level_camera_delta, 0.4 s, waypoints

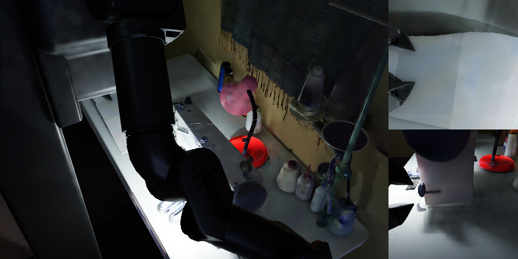R 113 900 531, -32 61 72, 28 79 -55, 29. L -308 980 1226, 33 90 -27, -65 1 -76, 47. Camera 1006, 0 69 73, 100 0 0

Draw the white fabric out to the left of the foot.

R500500500500500500501 L485489520501499503501
